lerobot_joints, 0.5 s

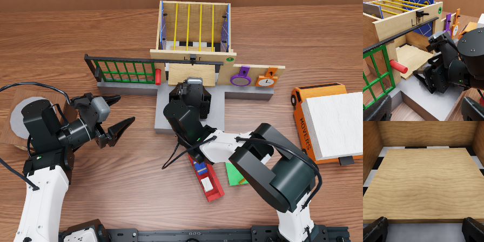R joints 45 118 54 33 44 24, 420 0 66, 93 -6 -38, -6 -100 -1, 68. L joints 14 69 33 -1 65 34, 304 169 203, 55 -80 -24, -82 -57 0, 60. Camera 32 31 893, 33 0 -94, -2 -100 0
{"right_j1.pos": 44.8, "right_j2.pos": 118.3, "right_j3.pos": 54.1, "right_j4.pos": 32.5, "right_j5.pos": 43.8, "right_j6.pos": 23.6, "right_grip.pos": 73, "left_j1.pos": 13.9, "left_j2.pos": 68.6, "left_j3.pos": 33.5, "left_j4.pos": -0.8, "left_j5.pos": 65.2, "left_j6.pos": 33.6, "left_grip.pos": 64}

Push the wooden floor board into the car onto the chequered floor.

{"right_j1.pos": 42.9, "right_j2.pos": 121.0, "right_j3.pos": 56.9, "right_j4.pos": 32.5, "right_j5.pos": 42.6, "right_j6.pos": 22.6, "right_grip.pos": 75, "left_j1.pos": 13.9, "left_j2.pos": 68.6, "left_j3.pos": 33.5, "left_j4.pos": -0.8, "left_j5.pos": 65.2, "left_j6.pos": 33.6, "left_grip.pos": 64}
